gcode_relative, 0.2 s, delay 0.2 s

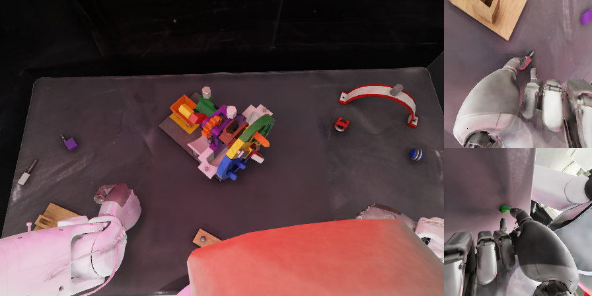R 227 -201 32, -24 54 -81, -93 -38 2, 22, tips -46 -79 197, -43 -107 197, -25 -78 97, -5 -81 91, 14 -87 81. L 343 341 26, 38 57 -73, 82 -57 -2, 21, tips -45 79 195, -44 108 194, -27 76 99, -5 79 94, 13 84 84. Camera 175 75 803, 37 -1 -93, -3 -100 0

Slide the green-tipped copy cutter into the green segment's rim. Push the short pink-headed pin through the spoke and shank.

T1 G91 G1 X0.1 Y0.6 Z-3.4 A0.0 B0.0 C0.0 S24.8
T2 G91 G1 X-0.7 Y-0.5 Z-1.6 A0.0 B0.0 C0.0 S24.3
